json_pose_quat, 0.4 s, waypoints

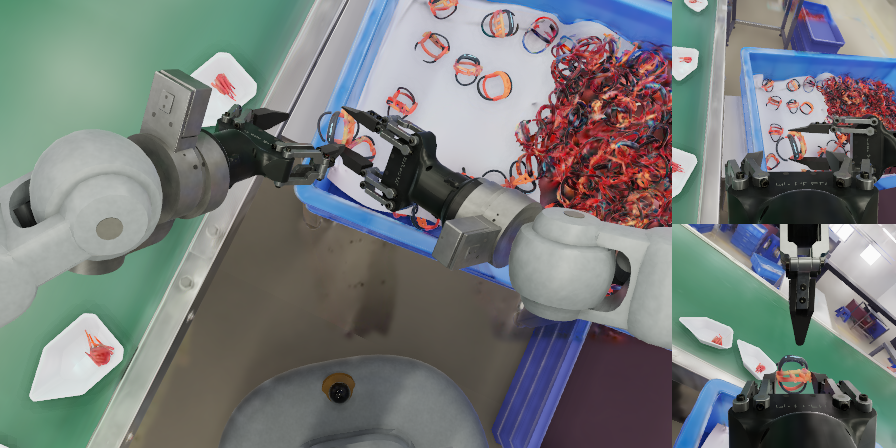R 446 -54 226, 69 58 -43, 70 -40 59, 41. L 436 -19 271, 30 -59 -75, -65 -70 29, 76. Camera 205 -6 1055, 16 -3 -99, -16 -99 0
{"right": {"position": [0.446, -0.054, 0.226], "rotation": [0.003, 0.646, 0.546, 0.533], "gripper": 0.041}, "left": {"position": [0.436, -0.019, 0.271], "rotation": [0.249, 0.886, -0.298, 0.254], "gripper": 0.076}}

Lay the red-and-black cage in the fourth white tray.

{"right": {"rotation": [0.003, 0.646, 0.547, 0.533], "gripper": 0.000}, "left": {"position": [0.454, -0.054, 0.220], "rotation": [0.250, 0.887, -0.298, 0.249], "gripper": 0.075}}
